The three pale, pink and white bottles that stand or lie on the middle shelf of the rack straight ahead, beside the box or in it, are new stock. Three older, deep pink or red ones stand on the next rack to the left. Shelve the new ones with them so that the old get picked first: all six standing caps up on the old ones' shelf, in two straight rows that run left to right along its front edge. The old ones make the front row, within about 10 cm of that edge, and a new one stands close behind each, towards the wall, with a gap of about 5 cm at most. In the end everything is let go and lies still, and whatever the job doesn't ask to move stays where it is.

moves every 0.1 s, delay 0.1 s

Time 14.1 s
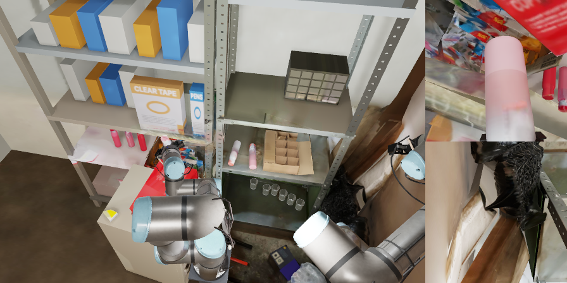C547 R680720437510587548402500520088 L443760486476549584411523461036

L409471458501487517490
L419474458500488516490
L429476459500489514490
L443480466500491511490
L462486476500494508490
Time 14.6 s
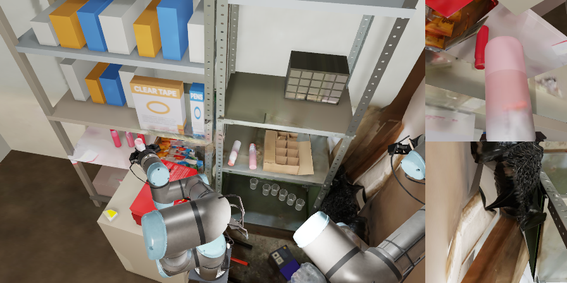C547 R680720437510587548402500520088 L416751473457543580414508449036

L477491486500496505490
L488495493500498503490
L494497497
L497498499
L498499500
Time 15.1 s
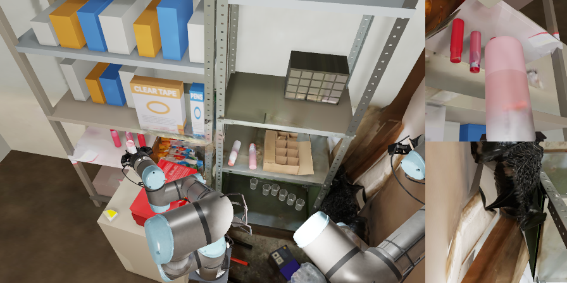C547 R680720437510587548402500520088 L409749468451540577416503446036

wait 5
L497499503499501500490
L492501513496504500490
L482504527493508500490
L469509542489512500490
L453515554486517500490
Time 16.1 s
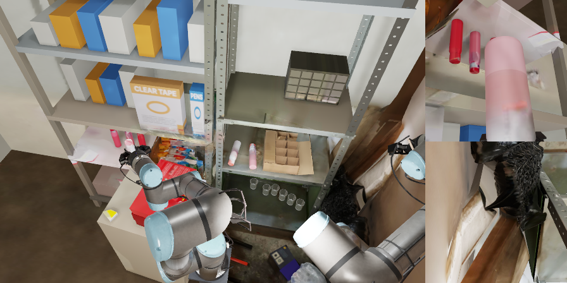C547 R680720437510587548402500520088 L407749471453542578415501448036

L436521559485521500490
L421528558486524499490
L408533551489526498490
L400536539493526496490
L397537526497524496490
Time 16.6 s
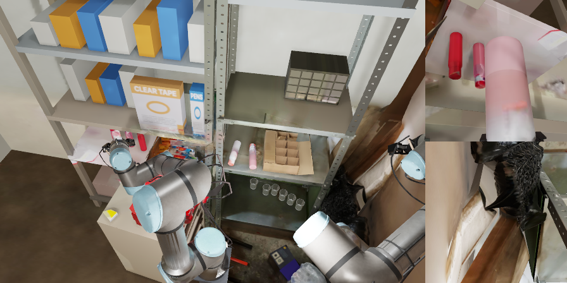C547 R680720437510587548402500520088 L384756488473555579405496470036

L402536512500522496490
L414531502502518496490
L435524497503513497490
L457516496502508498490
L475510497502505498490
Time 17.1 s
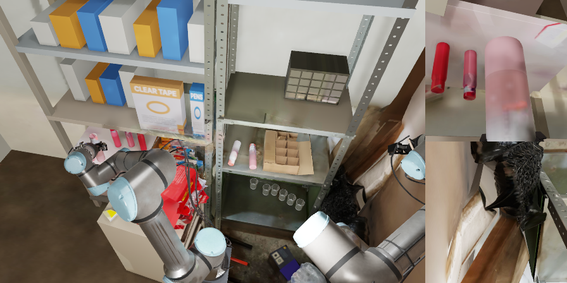C547 R680720437510587548402500520088 L360765491490555583401499488036

L488505498
L495503499
L498502499
L500501500
hold
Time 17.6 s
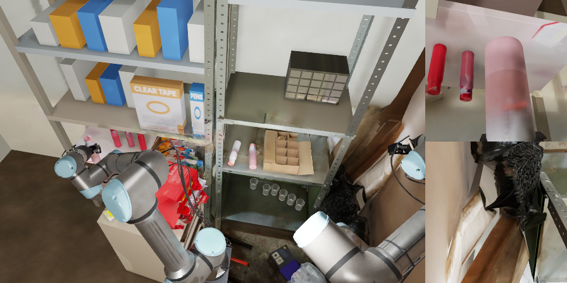C547 R680720437510587548402500520088 L355766490493554584400500491036

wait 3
L495505507499499500490
L482518526497496499490
L464538552495492498490
L448562581494488496490
L455555572495489497490
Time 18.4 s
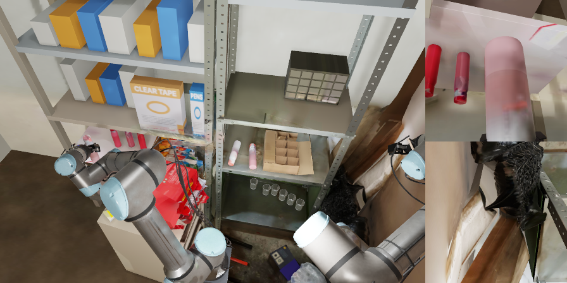C547 R680720437510587548402500520088 L351770495491556582401501489036

L450572588495487497490
L452585597495485497490
L463570578496488497490
L466579582496487497490
L473576575496487498490
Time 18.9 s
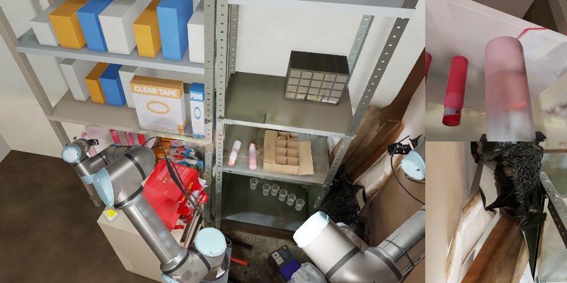C547 R680720437510587548402500520088 L334794522482561577403504474036

L480566563497489498490
L487548545498492499490
L493530528499495499490
L496516515
L498508508
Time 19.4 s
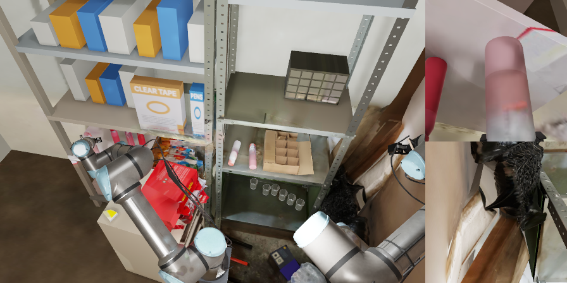C547 R680720437510587548402500520088 L329809537476563574406505465036

L499503504
L500502502
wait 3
L497503507501499501490
L487510524502497503490
L476520545505493506490
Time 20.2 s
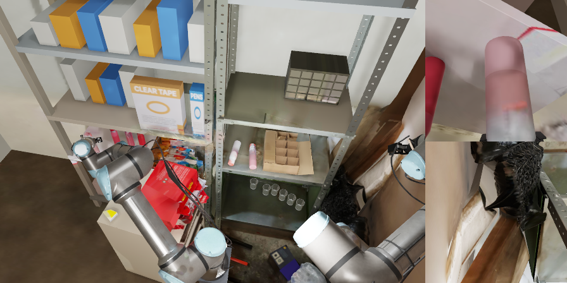C547 R680720437510587548402500520088 L328811539475563574407505465036

L468530564508490508490
L466537573510488509490
L470538570511487509490
L478532557510489507490
L486522538508492505490
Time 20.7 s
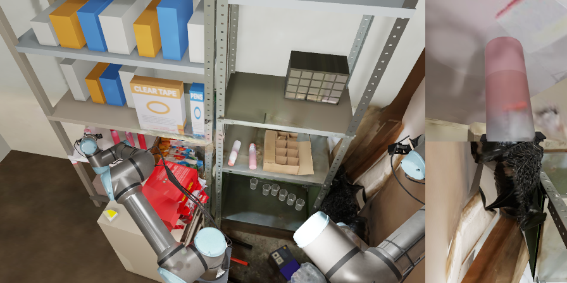C547 R680720437510587548402500520088 L319819555464556575410501456036

L493513522505496503490
L496507511503498501490
L498503505
L499501502
hold
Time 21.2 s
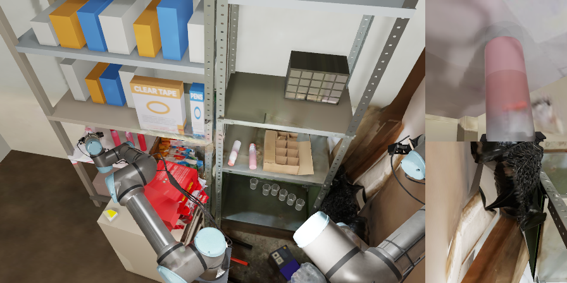C547 R680720437510587548402500520088 L316823563458550576412500452036

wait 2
L500505501
L500509501
L500511500
L500510500
L500507500500500500524
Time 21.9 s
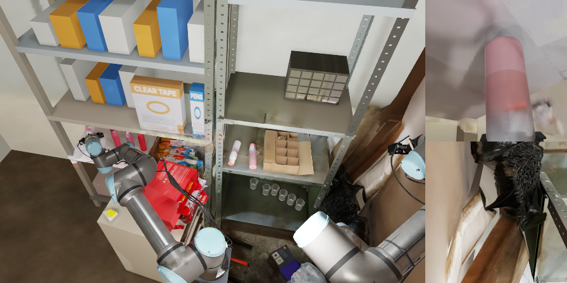C547 R680720437510587548402500520088 L316825563458550576413500452036

L500504500500500500524
L500502500500500500524
L500501500500500501524
L503496495500500501523
L506493490500500500506
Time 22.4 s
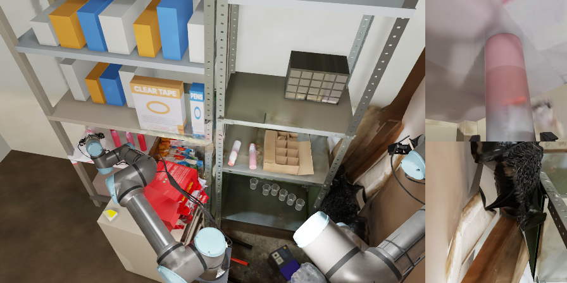C547 R680720437510587548402500520088 L316826563458550576413500452060

L512485478
L516473469
L522469466500507500500
L526467467500514500500
L530467470500521501500
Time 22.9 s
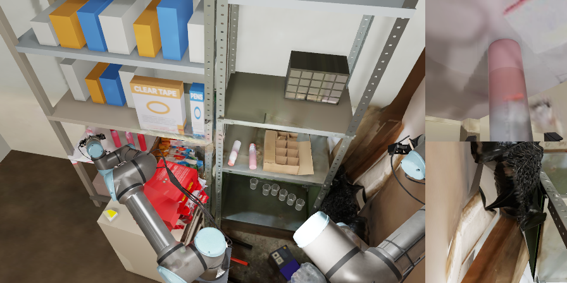C547 R680720437510587548402500520088 L321821556460550577411501454059

L532467472500526501500
L533468474500529501500
L533468474500530500500
L525475480500523500500
L517482486500516500500
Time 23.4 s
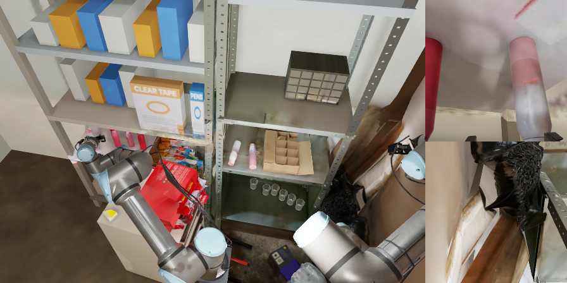C547 R680720437510587548402500520088 L331812548483551585402500480059

L510488491500509500500
L505493495500504500500
L502495497
L501497498
L500497499
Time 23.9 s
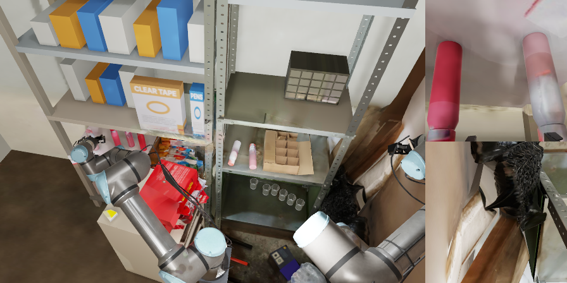C547 R680720437510587548402500520088 L333810547489551586401500487059

L500498499
L500498499
L500498499
L499497499
L499497499
L499497499
L499498500
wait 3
L518510514500506500500
L553531539500517500500
L572543551501522500500
L565541545500520500500
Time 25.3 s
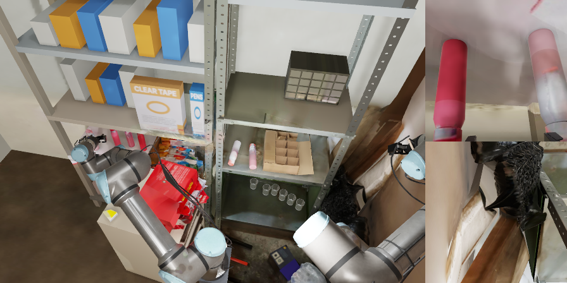C547 R680720437510587548402500520088 L339813552495550586400500495059

L548531532500514500500
L528519518500508500500
L515511509500504500500
L508507504
L504505502
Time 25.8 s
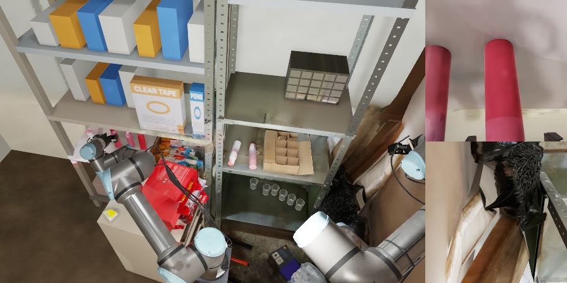C547 R680720437510587548402500520088 L350819560505550586400500506059

L502504501
L502503500
L501503500
L501503500
L501503500
L501503500
L501503500
L501503500
L501502500
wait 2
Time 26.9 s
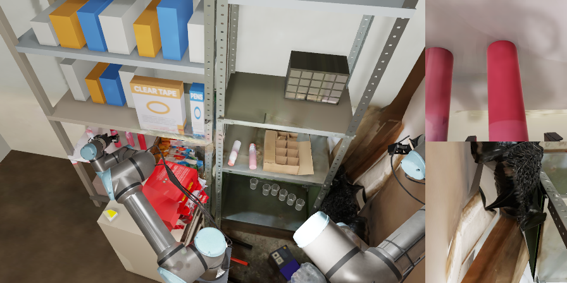C547 R680720437510587548402500520088 L351820560506550586400500507059

hold
L501503505
L501506510
L501509515
L501510519
L501511521
L501512522
L500509518
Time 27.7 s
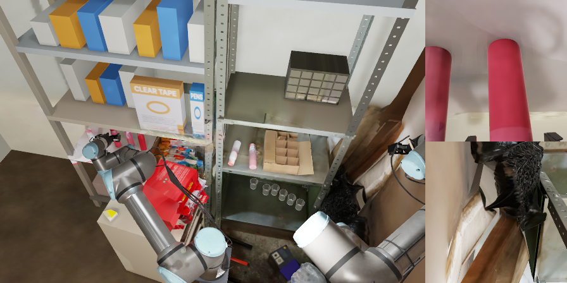C547 R680720437510587548402500520088 L351823564506550586400500507059

L500508515
L500507513
L500505510500500500460
L500503507500500500460
L500501504500500500460
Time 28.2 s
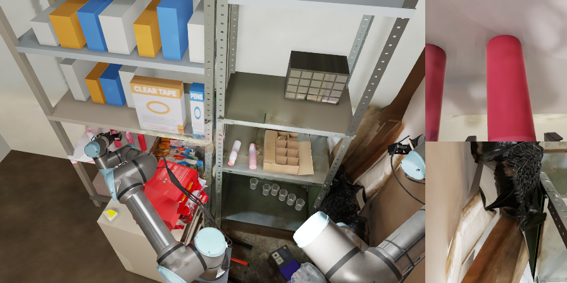C547 R680720437510587548402500520088 L352826569506550586400500507059

L499500502
L499500501500500500467
L499500501500500500481
L499500500500500500482
L499500500500500500482
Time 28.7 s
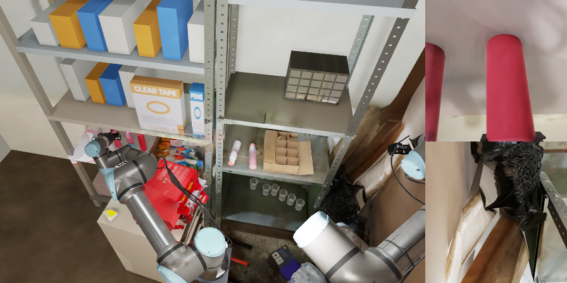C547 R680720437510587548402500520088 L352826569506550586400500507035

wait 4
L498484487
L497468474
L486458464501501498490
L475448459502502497490
L465448457502504496490
L459449456503505495490
L455450456503506495490
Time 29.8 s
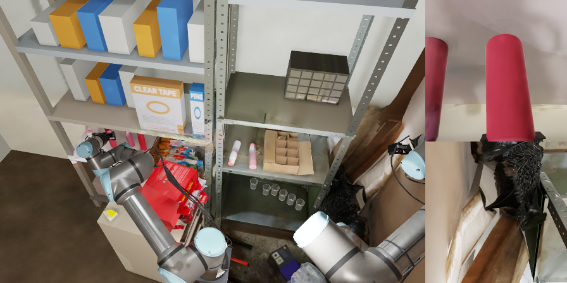C547 R680720437510587548402500520088 L347816559509550586400502509035

L453448457503506495490
L464459467503504496490
L475470477502503497490
L486480487
L493488493
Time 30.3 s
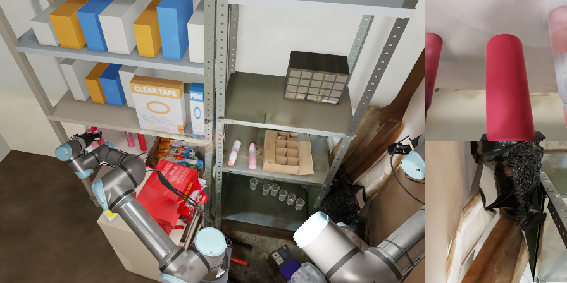C547 R680720437510587548402500520088 L336804548516547587401507514035

L496491497
L498493499
L499494500
L499494500
L499495500
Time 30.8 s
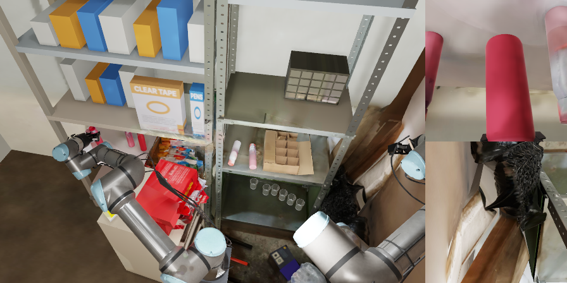C547 R680720437510587548402500520088 L335803547517546587401508515035

L499495500
L499495500
L499495500
L499495500
L499496500
L500497500
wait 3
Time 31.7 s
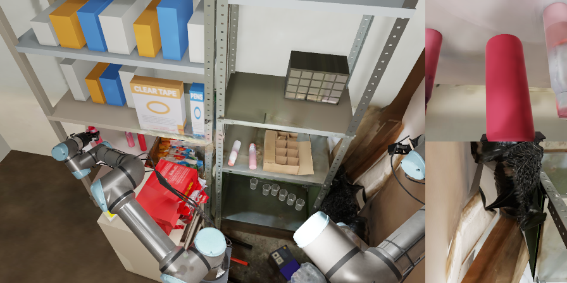C547 R680720437510587548402500520088 L335801547516546587401507515035

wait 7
L487514503499496502490
L459543509497487505490
L433571512496478507490
L427578511496475507490
L442563508497480506490
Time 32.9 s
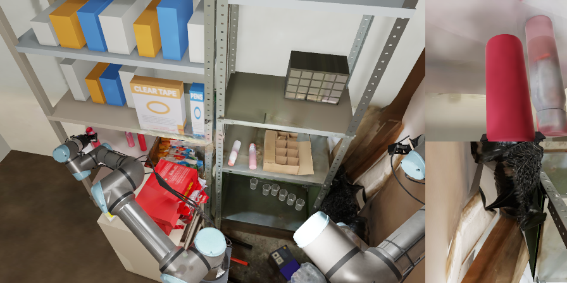C547 R680720437510587548402500520088 L324812549505549587400503503035

L462542504498486504490
L479524501499492502490
L490513501500496501490
L496507500
L498504500
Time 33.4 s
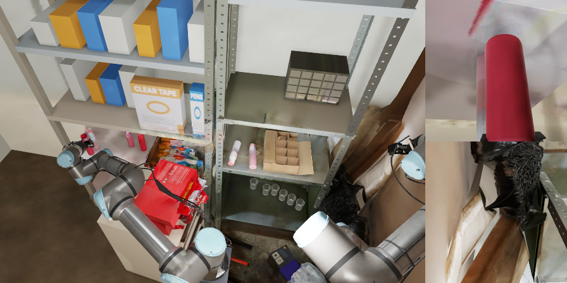C547 R680720437510587548402500520088 L315822549493550586400500492035

L499503500
L500502500
L500502500
L500502500
L500502500
L500502500
L500502500
L500502500
hold
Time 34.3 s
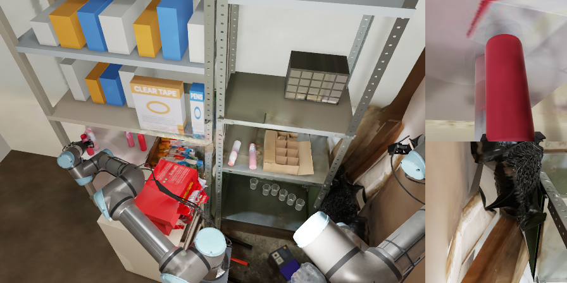C547 R680720437510587548402500520088 L315822549492550586400500491035

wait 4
L500504500
L500509500
L500511500
L500511500
L500508500500500500525
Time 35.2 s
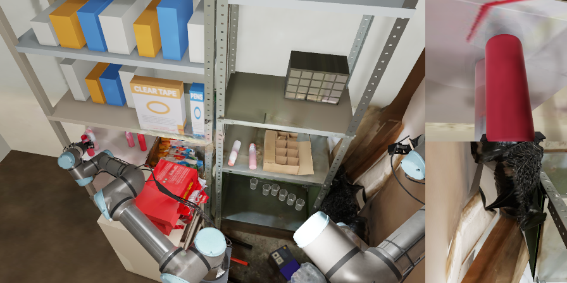C547 R680720437510587548402500520088 L315824549492550586400500491035

L500505500500500500525
L500502500500500500525
L500501500500500500525
L500496494500500500523
L500493488500500500508
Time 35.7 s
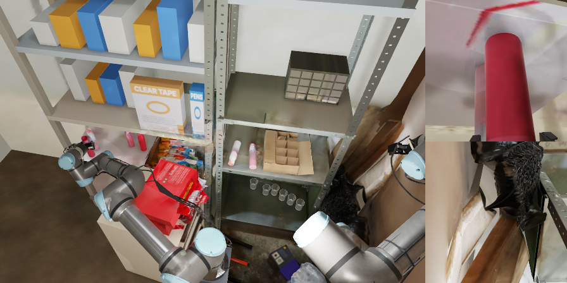C547 R680720437510587548402500520088 L315826549492550586400500491056

L501484475
L501473464
L515462456494497504500
L530454451488494507500
L543449448483491510500
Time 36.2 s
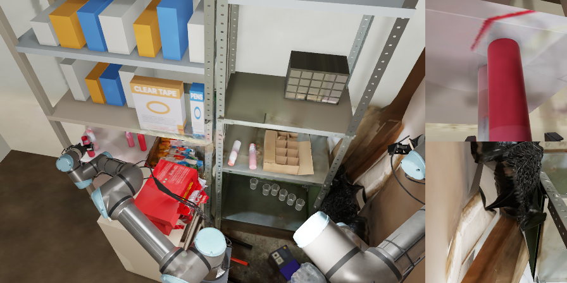C547 R680720437510587548402500520088 L317820541491552585401499490060

L539458459485492508500
L544457458483491509500
L547456457482490510500
L552451454480489511500
L557447450478488512500
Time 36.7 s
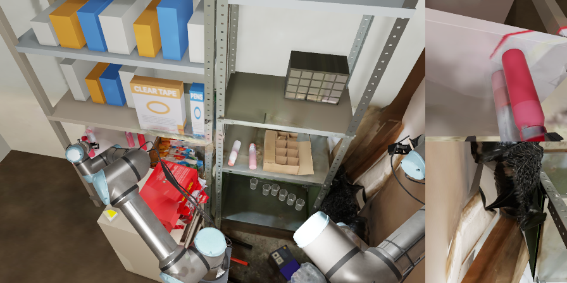C547 R680720437510587548402500520088 L329808530479564574402489482060

L545458460483490510500
L546457458482490510500
L547456457481489510500
L552452453479488511500
L542461462483491509500
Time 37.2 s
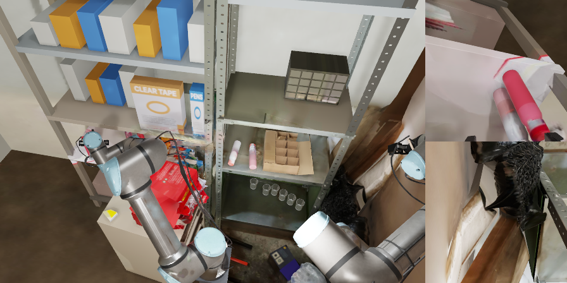C547 R680720437510587548402500520088 L344794518465575557406475475060

L530472472488494507500
L517483483493497504500
L509491491497498502500
L504495495
L502497498
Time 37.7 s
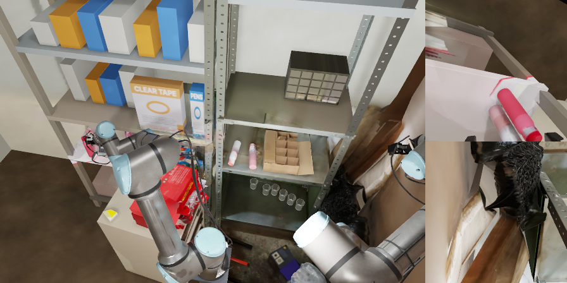C547 R680720437510587548402500520088 L353786511457578545410466473060

L501498499
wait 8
R499502501500499500500
R497507504498496499500
R493516509496492497500
R488528515493486495500
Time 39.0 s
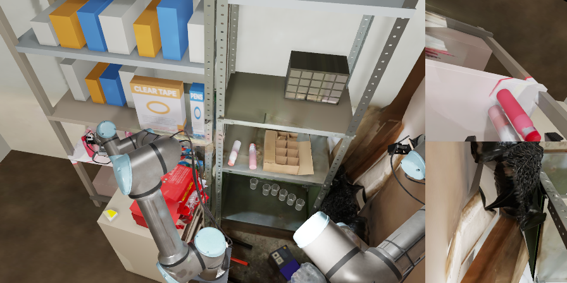C547 R680721437510587548402501519088 L353786510457578544410466473060

R481540521491480492500
R473551526489474490500
R464561531487469487500
R453570533485464485500
R442578534484459482500
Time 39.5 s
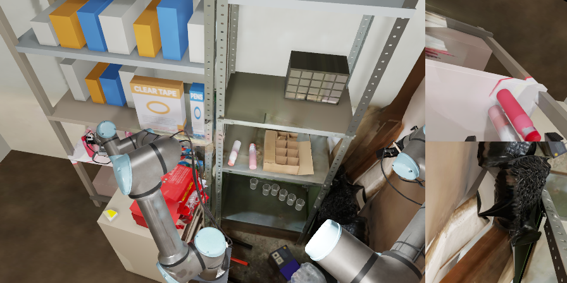C547 R673735444508591541401511494088 L353786510457578544410466473060

R431584533484456480500
R420588529485453477500
R411590522485450475500
R429570514489461481500
R424569506490460480500
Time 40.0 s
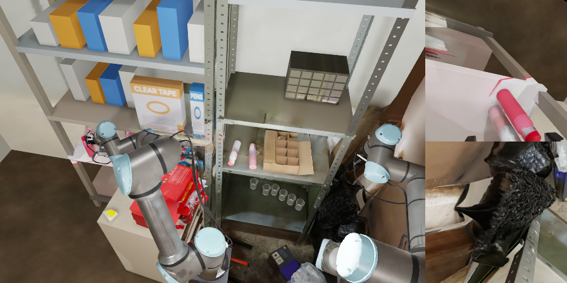C547 R650760453512594531420528447088 L353786510457578544410466473060

R420568498491460479500
R412572490492456476500
R406573481493453474500
R406570472494453473500
R411565465496454473500
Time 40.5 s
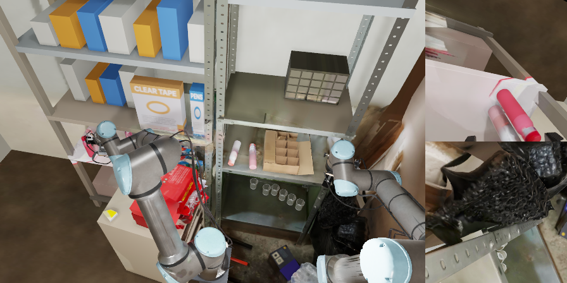C547 R628778451520593530453536420088 L353786510457578544410466473060

R419558459497456475500
R429550457498460477500
R440542457499464479500
R451534460500470482500
R463526466501476486500
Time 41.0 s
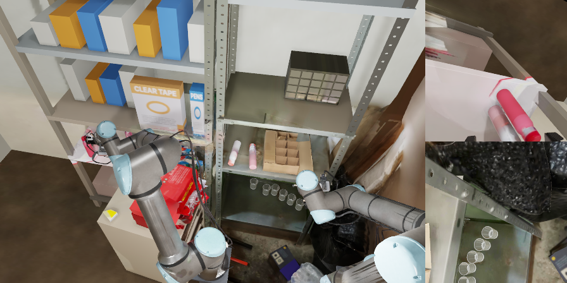C547 R604796438528587540505540409088 L353786510457578544410466473060

R474518474501482490500
R484511483501489493500
R491507490500493496500
R495504495500497498500
R498502497
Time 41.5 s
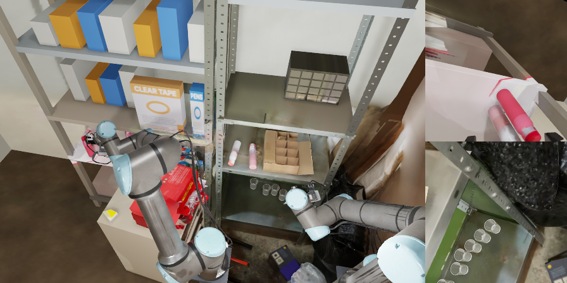C547 R598800432529584545521540411088 L353786510457578544410466473060

R499501499
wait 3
R498500503500499499500
R490497514499496499500
R479493532499492498500
R466489554498486497500
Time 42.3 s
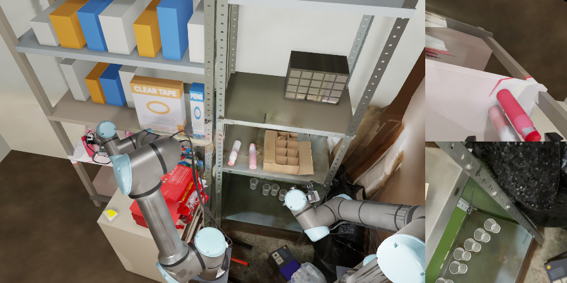C547 R597801432529584545523539411088 L353786510457578544410466473060

R452487576498481497500
R440487597497476495500
R430490615497471494500
R443493593498477495500
R438498602499474494500
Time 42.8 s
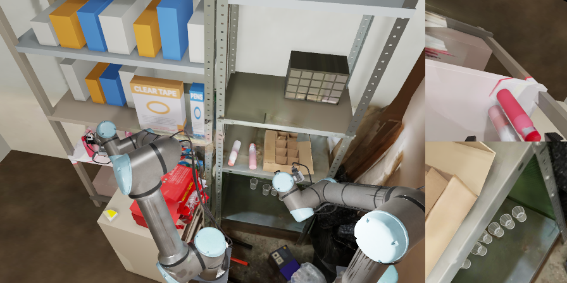C547 R582797455524584548542536417088 L353786510457578544410466473060

R435503609499472493500
R448504588500477495500
R442509599500474493500
R439515605501472492500
R434521614501469491500
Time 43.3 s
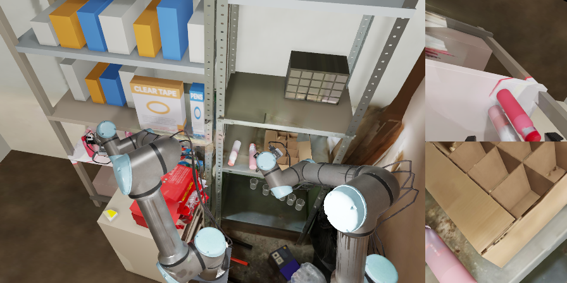C547 R563798483515583553565532431088 L353786510457578544410466473060

R448518591501475493500
R449523591502474492500
R452526586503475492500
R453529584503475491500
R456530578504476491500
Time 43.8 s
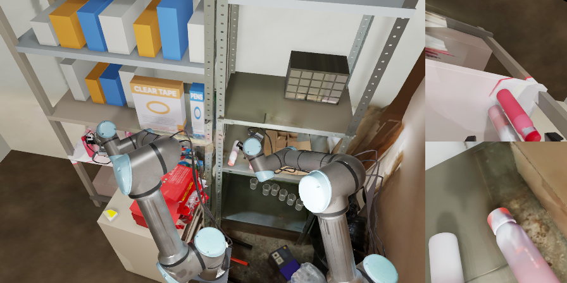C547 R545804511507582557584526453088 L353786510457578544410466473060

R464528566503479492500
R473522549503484494500
R483515532502490496500
R491509519501494498500
R496504510
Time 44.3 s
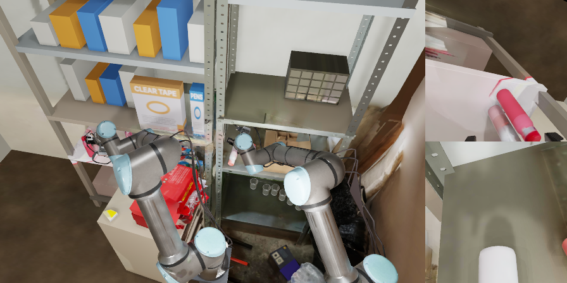C547 R534812530501579561594521472088 L353786510457578544410466473060

R498502505
R499501503
hold
hold
hold
R500505504500500500464
